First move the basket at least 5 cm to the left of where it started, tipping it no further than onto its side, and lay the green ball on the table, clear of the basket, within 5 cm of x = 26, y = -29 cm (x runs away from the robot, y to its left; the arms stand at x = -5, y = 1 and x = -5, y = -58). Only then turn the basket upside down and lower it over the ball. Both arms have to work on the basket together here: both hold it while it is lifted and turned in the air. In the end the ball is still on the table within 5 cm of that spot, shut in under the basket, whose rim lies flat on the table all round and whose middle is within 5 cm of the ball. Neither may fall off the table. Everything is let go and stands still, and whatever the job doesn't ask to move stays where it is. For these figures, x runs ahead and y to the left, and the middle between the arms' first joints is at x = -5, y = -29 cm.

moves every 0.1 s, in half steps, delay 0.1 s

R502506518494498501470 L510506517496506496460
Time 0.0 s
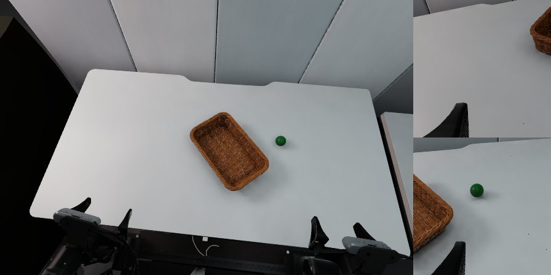C564 R580652267506545589599509489100 L440653277515553584597511476100

R502512534488498501470 L520510532491510493460
R504522556480496500483 L538520550487516487466
R504524570478494500500 L549526561484518486485
R504524572480494500500 L553526561485520488495
R502528570480492498500 L560528554483520490500
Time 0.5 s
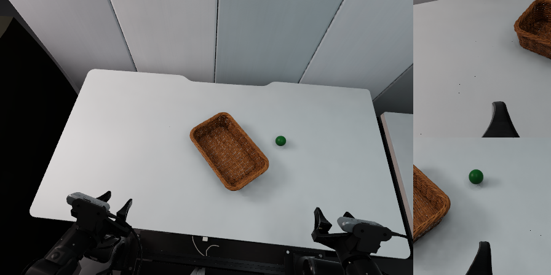C564 R581657275504556583599509489070 L446657284526558577594503467052

R500532570480492498500 L565532547483520494500
R499534566482492498500 L567534541483518494500
R497536567484492498500 L576536532483522496500
R497540567484494498500 L581536523484522500500
R499540564484494498500 L581536519484520502500
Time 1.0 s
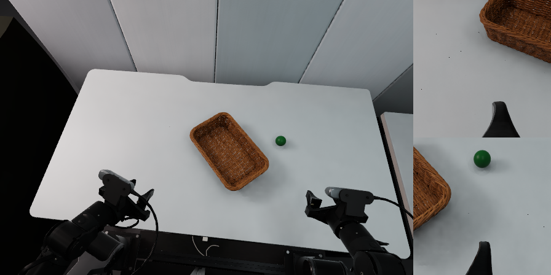C564 R580664287500569573600507493070 L459664292539567563588494453052

R499542564486494498500 L578536516489518505500
R499542566486494498500 L580536511489520507500
R497538567488494497500 L581532507489520507500
R495536569492492497500 L583528507493520509500
R494530573494492497500 L589522506495520511500
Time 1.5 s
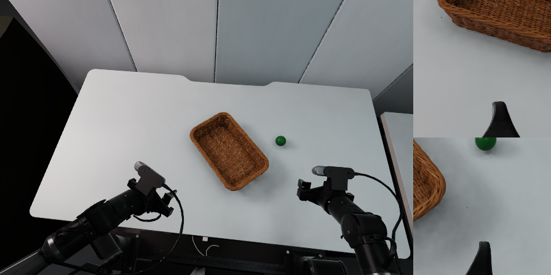C564 R580675299498579561600506496070 L474673294542576550581494442052

R494526573496492496500 L587522507497520510500
R494524577498494496500 L588520511500518514500
R495522579500494496500 L590518512502518516500
R495520579502494496500 L588516515504516516500
R497518581506494497500 L586520517508514515500
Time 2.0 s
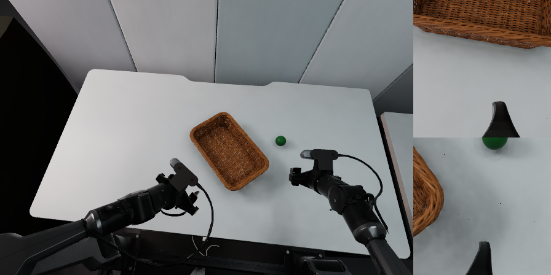C564 R579684311497584554600504500070 L490679296538582542573502432052

R497518583506494497500 L587520519510512515500
R495516581506494497500 L583520521512510515500
R495520581506494497500 L581524519512508515500
R493526579506494497500 L580528517512508515500
R492528575506494497500 L578530514511508513500
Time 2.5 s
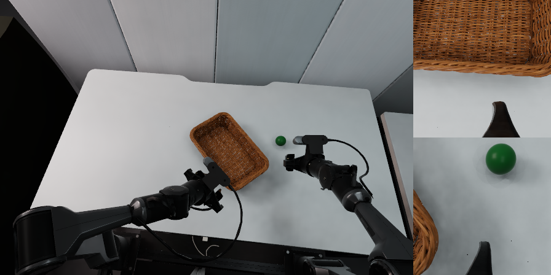C564 R579691325496585553600503503070 L507684300532584545566514426052

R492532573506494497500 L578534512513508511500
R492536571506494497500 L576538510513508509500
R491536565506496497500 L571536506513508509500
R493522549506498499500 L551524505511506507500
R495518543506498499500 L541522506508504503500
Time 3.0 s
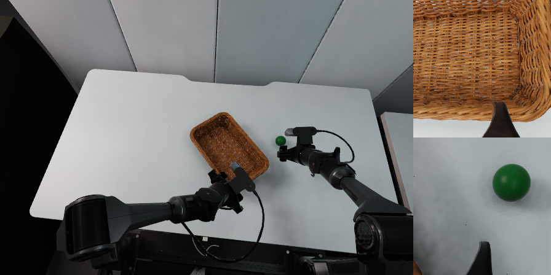C564 R577700336496585553600501506070 L523692302530582549560524423052

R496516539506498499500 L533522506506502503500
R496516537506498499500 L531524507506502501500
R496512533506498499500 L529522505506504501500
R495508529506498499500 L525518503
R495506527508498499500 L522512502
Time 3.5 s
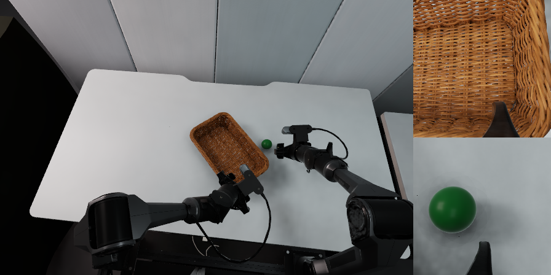C564 R577706341496585553600501506070 L528697303529581551558528423052

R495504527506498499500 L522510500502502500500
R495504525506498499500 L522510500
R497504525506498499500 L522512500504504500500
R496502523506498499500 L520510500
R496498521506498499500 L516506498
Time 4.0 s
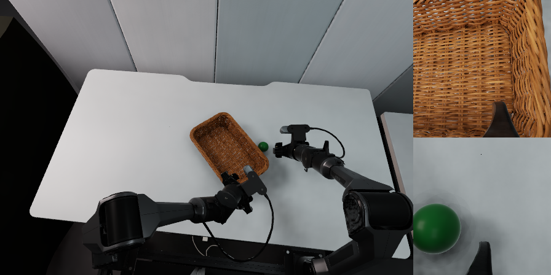C564 R577708343496585553600501506070 L531699304529580552557530423052

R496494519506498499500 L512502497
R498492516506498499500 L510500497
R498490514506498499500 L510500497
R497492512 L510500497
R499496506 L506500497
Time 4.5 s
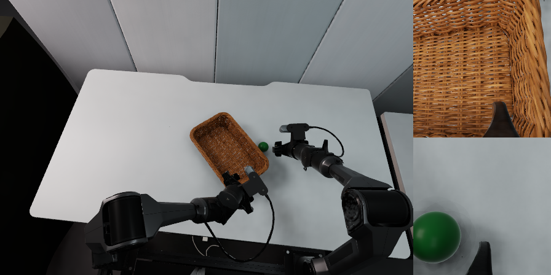C564 R577708344496584554600501507070 L532700304529580553556530423052

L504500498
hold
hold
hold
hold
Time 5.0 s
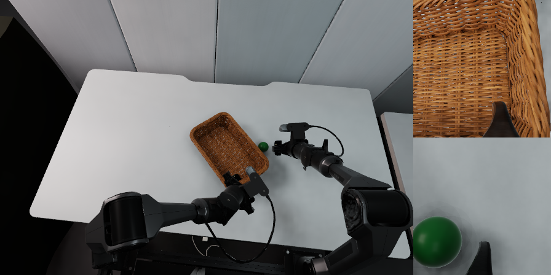C564 R576708345495583555600501507070 L532700304529580553556530423052

L516514514500502500500
L531530527500506498500
L527526523
L521530528
L517530528
L517532530502500498500
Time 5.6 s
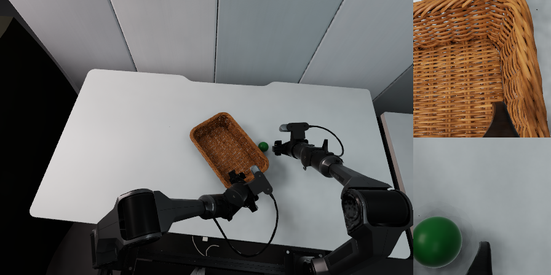C564 R576708345495583555600501507070 L538705307532580551553530421052

L511522523
L508516519
L506514517
L506514517
L504514518
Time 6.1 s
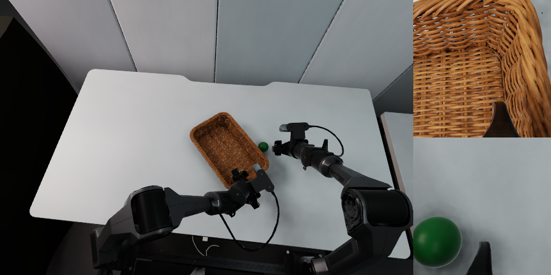C564 R576708345495583555600501507070 L541710310533579551553530420052

L504514518
L502512518
L502512516
L502510514
L499506512
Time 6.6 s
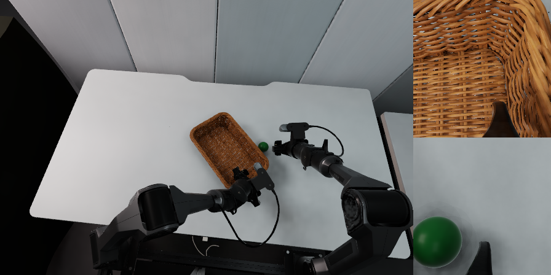C564 R576708345495583555600501507070 L542713312533579551553530420052

L497502508
L497500508
L497498506
L497498506
L497498506
L497498506
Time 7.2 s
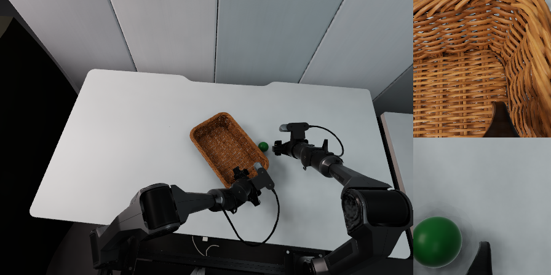C564 R576708345495583555600501507070 L542714313533579552553530421052

L498498504
hold
hold
hold
hold
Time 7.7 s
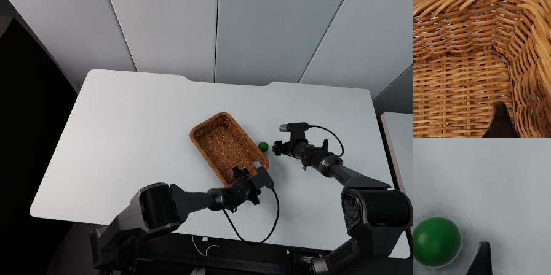C564 R576708345495583555600501507070 L542714313533579552553530421052

L500500500500500500460
L500500500500500500460
L500500500500500500462
L500500500500500500481
L500500498498500500488
